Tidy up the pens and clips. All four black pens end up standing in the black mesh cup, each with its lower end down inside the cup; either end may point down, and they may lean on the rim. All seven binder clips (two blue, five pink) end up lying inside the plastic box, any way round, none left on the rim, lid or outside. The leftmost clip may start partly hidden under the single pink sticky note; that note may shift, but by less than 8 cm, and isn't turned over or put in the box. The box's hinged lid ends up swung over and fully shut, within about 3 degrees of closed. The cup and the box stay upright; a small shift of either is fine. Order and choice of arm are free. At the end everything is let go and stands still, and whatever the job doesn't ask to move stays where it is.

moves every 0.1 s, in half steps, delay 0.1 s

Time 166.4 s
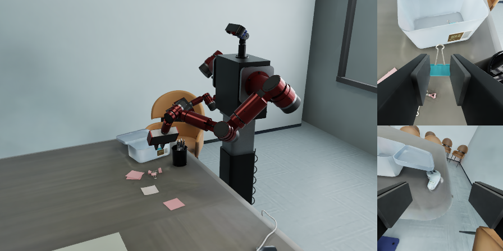C520 R466691814413538468456473586077e591658860 L458695693472579555590501544024e540646628

L461500652515476510490e492506595
L470486662519480511490e495500599
L481470655521486512490e498494591
L491464627517492511490e501492573
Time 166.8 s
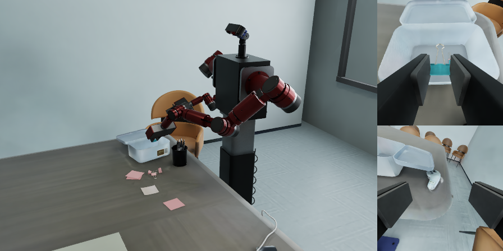C520 R466691814413538468456473586077e591658860 L449694724456569558580501560024e538647646

L500474581511496506490e502494546
L503490533e502498518
L502498507
hold
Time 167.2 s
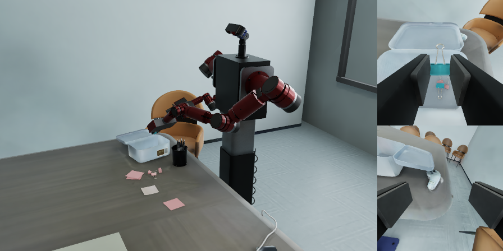C520 R466691814413538468456473586077e591658860 L449689738452563561578500562024e538645655

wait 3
L500512500
L500522500
L500526500
L500524500e516520521
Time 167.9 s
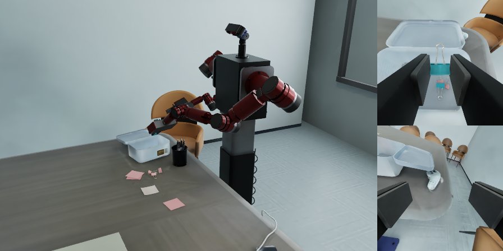C520 R466691814413538468456473586077e591658860 L449692738452563561578500562024e539646656

L500524500e517520523
L504526506
L501526503
L502524501
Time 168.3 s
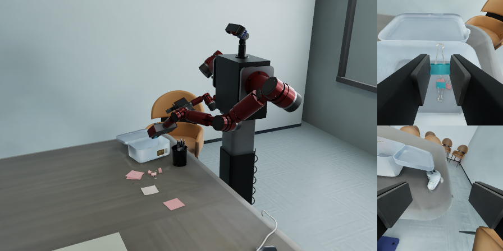C520 R466691814413538468456473586077e591658860 L449698738452563561578500562024e541648660

L502524501
L500526500
L500524500
L500524500
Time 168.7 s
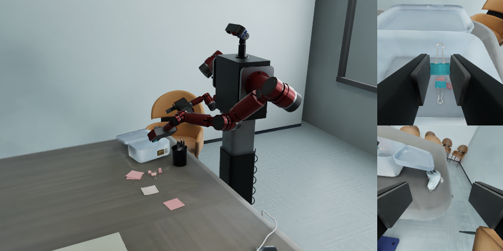C520 R466691814413538468456473586077e591658860 L449704738452563561578500562024e541648661

L500524500
L500524500
L500522500
L500522500
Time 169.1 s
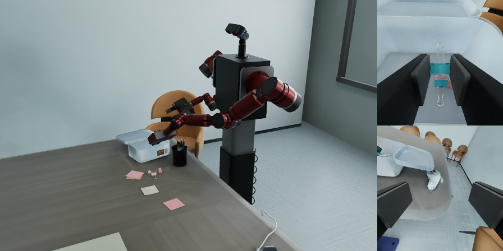C520 R466691814413538468456473586077e591658860 L449709738452563561578500562024e541646663

L499512502499500502514
L499500502499500502506
hold
hold
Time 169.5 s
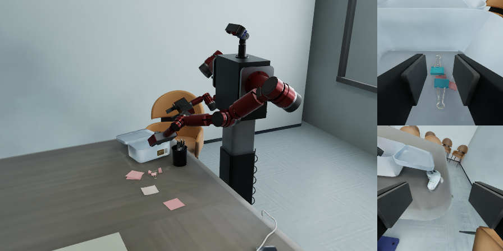C520 R466691814413538468456473586077e591658860 L449710738451563561578501562032e540645665

hold
hold
hold
L500490500
L500478500
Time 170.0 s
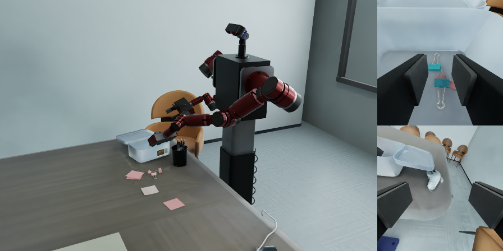C520 R466691814413538468456473586077e591658860 L449710738451563561578501562030e540645664

L501474498
L501474498
L504476495502500501509
L505474493502500501510
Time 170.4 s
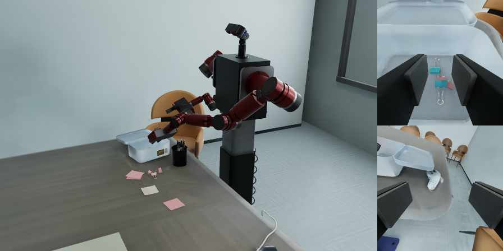C520 R466691814413538468456473586077e591658860 L449704738451563561578500562033e541649661

L506478489
L509478488
L509478488
L509478488e510516495
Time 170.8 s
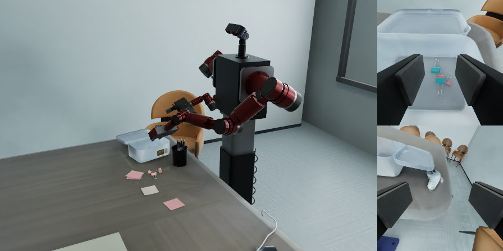C520 R466691814413538468456473586077e591658860 L450699736451562561578500562039e543653657

L509478488e511516498
L508478490
L507476488
L509476488
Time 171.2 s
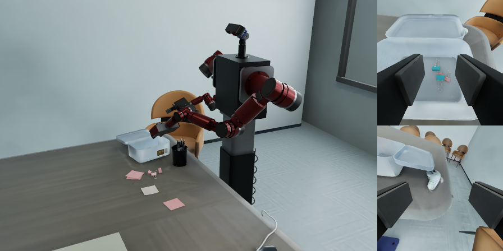C520 R466691814413538468456473586077e591658860 L452693733451562561578500562039e545656655

L509478488
L509478488
L509476488e506508500
L508476490e508508503
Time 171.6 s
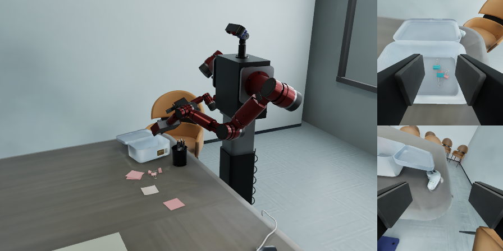C520 R466691814413538468456473586077e591658860 L454689730451563561578501562039e545657652

L503486497
hold
hold
hold
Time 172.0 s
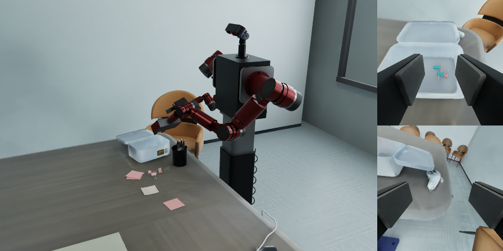C520 R466691814413538468456473586077e591658860 L455687730451562561578500562039e546658653

L501504496499498497500e498498499
L500512487496494492500e498498499
L501522475497488486500e498496499
L502530465495480479500e496496499
L503540452493474474500e496494499
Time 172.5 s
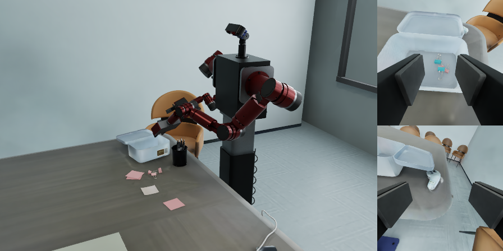C520 R466691814413538468456473586077e591658860 L455692725453569555572494570039e546657652

L504542444491468471500e494494498
L505544434492462469500e495494496
L509544424490458471500e495494496
L510542416488454470500e495492496
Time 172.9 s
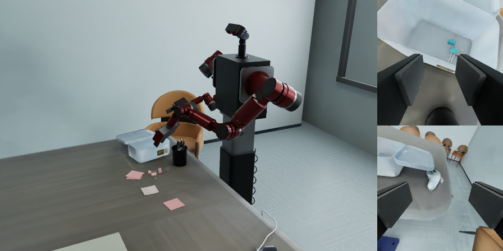C520 R466691814413538468456473586077e591658860 L457700713457581540551485585039e545656652

L512536415487450472500e493492495
L514528416487448476500e493492495
L514524416486450480500e495494496
L515520418487452482500e495494496
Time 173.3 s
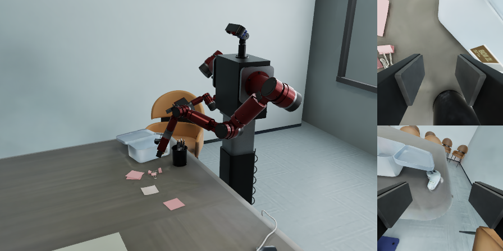C520 R466691814413538468456473586077e591658860 L460708694464592516512488599039e544655651

L516512427488456487500e495494496
L515508435489460490500e497494497
L513504447490466492500e496496499
L509500463493476495500e498496499
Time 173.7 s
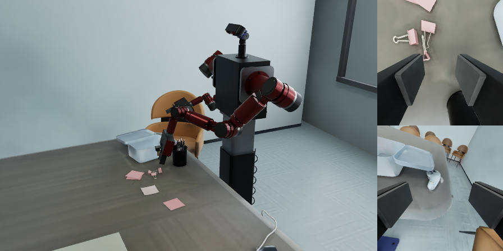C520 R466691814413538468456473586077e591658860 L464711677473596495475498597039e543654650

L505500481496488499500e498498499
L501500492e500500500
hold
hold
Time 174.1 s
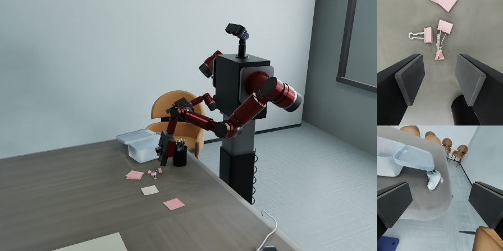C520 R466691814413538468456473586077e591658860 L465711675473596492470500595039e543653650

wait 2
L496510499500496500500
L494520498500492500500
L492524497498490499500
L492524497498492499500
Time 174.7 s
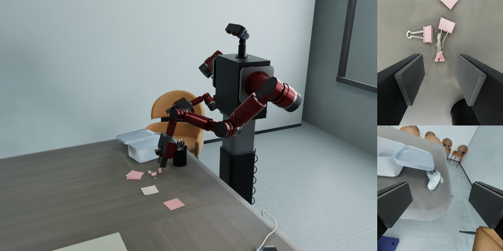C520 R466691814413538468456473586077e591658860 L464715674474596490465500594039e542653651

L492522497500492500500
L492522497500492500500
L492522497
L492522497
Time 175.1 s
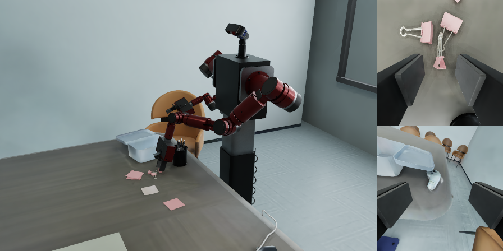C520 R466691814413538468456473586077e591658860 L462719674475596489461500592039e541651653

L495518496
L497512497
L498506499500500500461
L500502500500500500461
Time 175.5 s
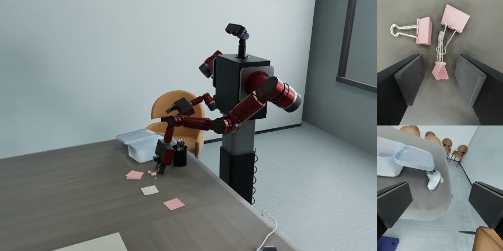C520 R466691814413538468456473586077e591658860 L461723673475596489461500592023e541650654

L500500500500500500477
L500500500500500500491
L500500500500500500492
L500500500500500500492
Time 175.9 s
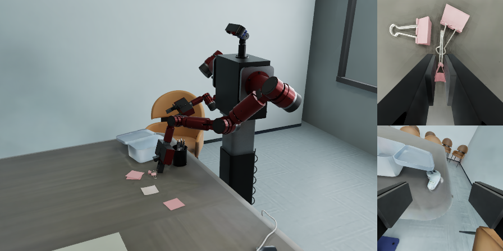C520 R466691814413538468456473586077e591658860 L461722673475596489461500592010e541650654

L500490500
L500480500
L498476499
L498476499
L498476499
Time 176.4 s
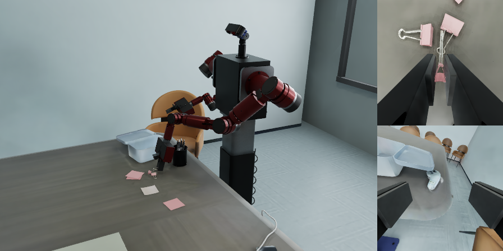C520 R466691814413538468456473586077e591658860 L461719673475596489461501592010e541650653

L498476499
L498476499
L500476500
L500476500
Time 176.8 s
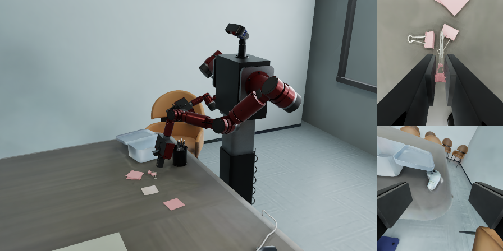C520 R466691814413538468456473586077e591658860 L461713673475596489461501592010e540649653

L497476501e493490489
L497476501e492490488
L497474497
L498486499
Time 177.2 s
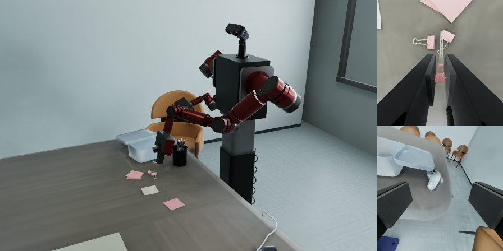C520 R466691814413538468456473586077e591658860 L461709674475596489461501592010e539648651

L500496500
hold
hold
hold
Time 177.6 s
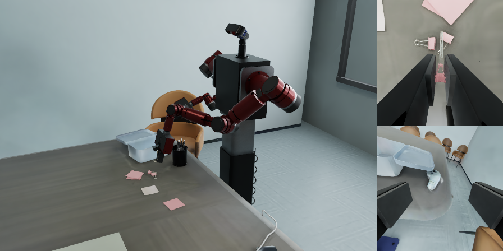C520 R466691814413538468456473586077e591658860 L461707673475596489461500592010e539647651

hold
L495498509501504503492e500500500
L484494532504518506492e499498502
L473490562507536511492e498496506
L462482591508550518492e497496508
L461472611510558525492e499496508
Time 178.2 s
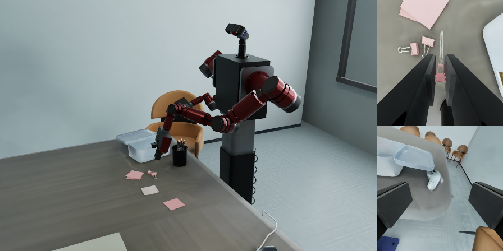C520 R466691814413538468456473586077e591658860 L455705686465594501486493599010e539647652

L465464628510564529492e499496508
L475458638509568533492e498494510
L485450639506566534492e498494512
L495448635506562536492e498492512
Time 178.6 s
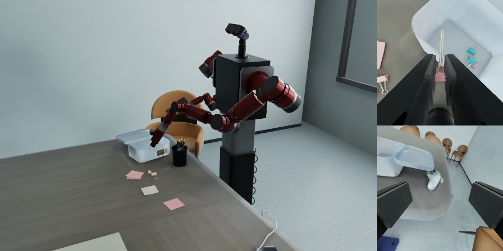C520 R466691814413538468456473586077e591658860 L449696716451582530538490592010e538646654

L502448620506554534492e498494510
L509454597506544530492e499496508
L510464572504534523492e500498506
L508480541501520513492e499498504
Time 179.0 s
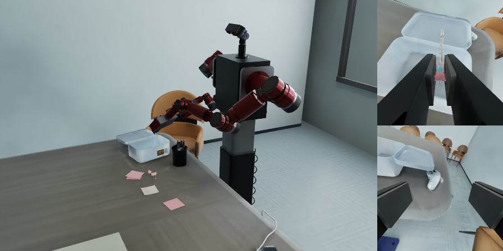C520 R466691814413538468456473586077e591658860 L450686737447568551568499573010e538645656

L503492516500506504492e499498502
hold
hold
hold
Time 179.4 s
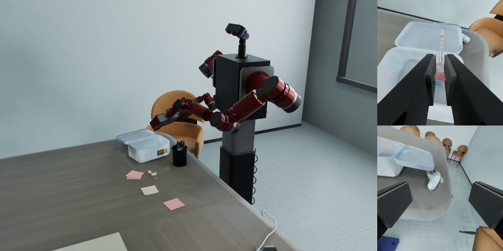C520 R466691814413538468456473586077e591658860 L451685739447567552570500571010e538645657

hold
L500510500
L500522500
L502528501e519526518
L502528501e521530523
L504528506
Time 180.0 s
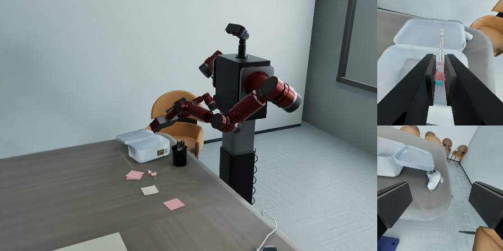C520 R466691814413538468456473586077e591658860 L450689739447567552571501571010e540647658

L501528503
L500528500
L503526499e520522520
L503526499e521522523
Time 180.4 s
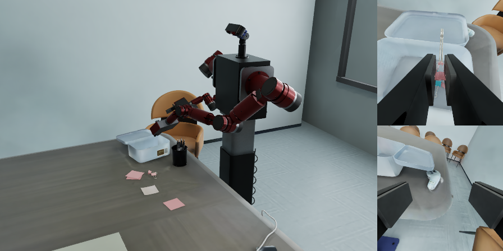C520 R466691814413538468456473586077e591658860 L450695739447567552571501571010e542649661

L504528506
L501528503
L502526501
L502526501
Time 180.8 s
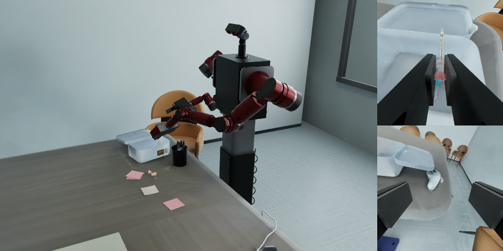C520 R466691814413538468456473586077e591658860 L450701739447567552570500571010e544652664

L500528500
L500528500e508506512
L502526501e508506512
L503526503
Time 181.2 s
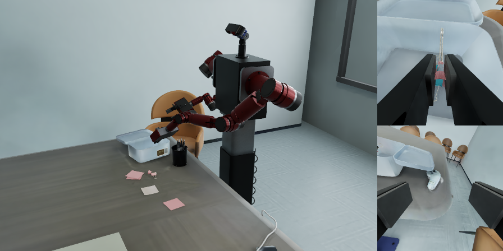C520 R466691814413538468456473586077e591658860 L450706739447567552570500571010e545652666

L502528501
L500516500499500502514
L500504500499500502506
hold
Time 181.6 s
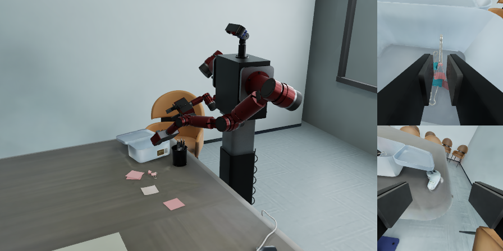C520 R466691814413538468456473586077e591658860 L450710739447567552570501571018e545652667

hold
hold
hold
hold
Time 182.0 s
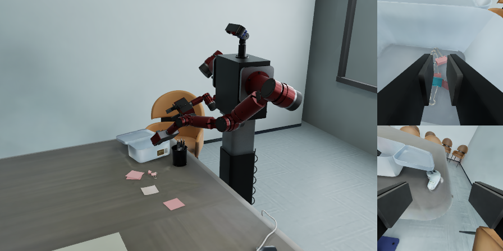C520 R466691814413538468456473586077e591658860 L450710739447567552570501571016e545652667

L500488500
L500476500
L500472500
L501472498
L503474497502500501522
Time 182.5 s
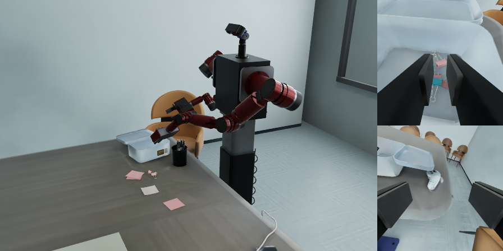C520 R466691814413538468456473586077e591658860 L451705739447567552570501571016e546653666

L506476496502500501522
L507478492500500500508
L508476490
L510476489
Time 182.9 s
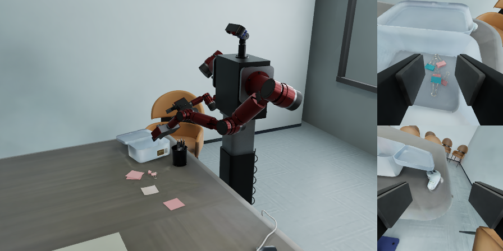C520 R466691814413538468456473586077e591658860 L452699738447566552570501571038e547656663

L510478489
L510478491
L510478491
L510478491
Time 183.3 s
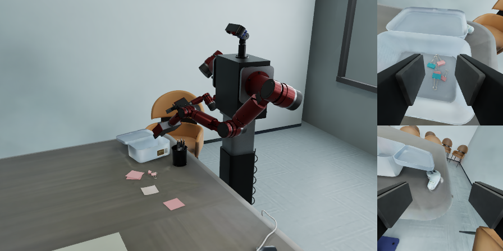C520 R466691814413538468456473586077e591658860 L454694735447566552570501571038e547658661

L510478491
L508476490
L509476488e508508503
L510476489e509508503
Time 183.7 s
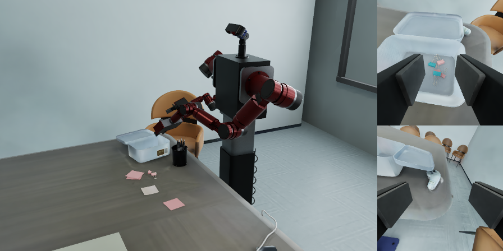C520 R466691814413538468456473586077e591658860 L456690733447567552570501571038e548659659

L511476493
L506486496
hold
hold
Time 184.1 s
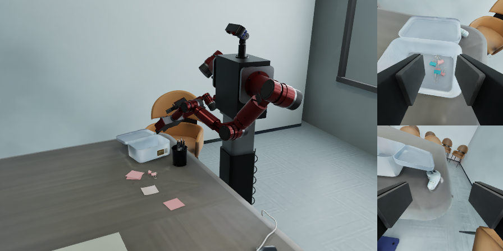C520 R466691814413538468456473586077e591658860 L458686732447566552570501571038e549660659

hold
L489522466496490492500e498500493
L465568381491464479500e495502473
L451608288484436468500e495504449
L459618237481422465500e494502440
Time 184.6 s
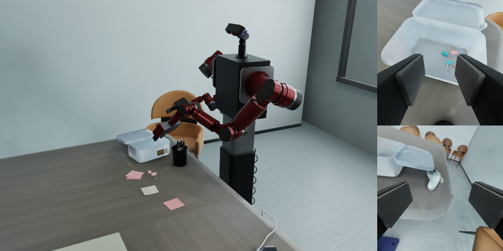C520 R466691814413538468456473586077e591658860 L453697714446574539555497583038e549660655

L478592249483428470500e495498445
L493554329488452481500e495496462
L498518431494480493500e497498484
L499502487
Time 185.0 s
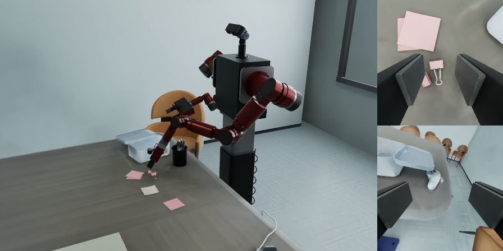C520 R466691814413538468456473586077e591658860 L449713673451587507515500599038e548660646

hold
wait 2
L495510502502502501506
L490520503502502501506
L487522500
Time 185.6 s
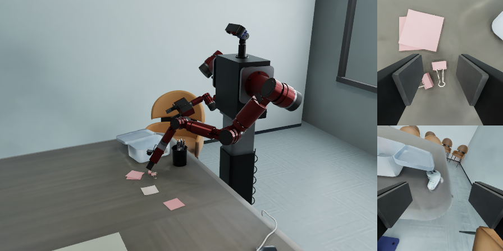C520 R466691814413538468456473586077e591658860 L448715672450586508514500599042e547660646

L487520501
L486520503
L488520504
L493510502
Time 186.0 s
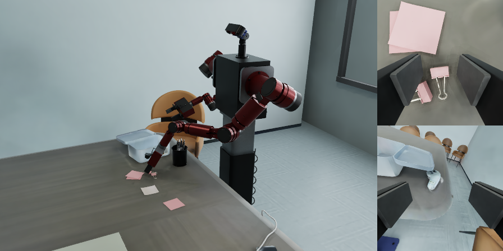C520 R466691814413538468456473586077e591658860 L446719673450586508515500599043e546658647

L494508500
L494510500
L496504500500500500460
L497500501500500500460
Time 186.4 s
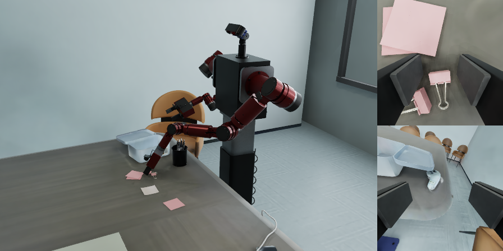C520 R466691814413538468456473586077e591658860 L444722673450586508515500599028e545656648

L500500500500500500473
L500500500500500500477
L500500500500500500477
L500498500500500500477
L500488500
L500480500
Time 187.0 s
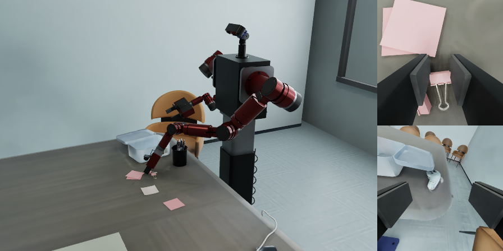C520 R466691814413538468456473586077e591658860 L444721673450586508514500599024e544656647

L500478500e495496485
L500476500e495494485
L497474497
L498476499
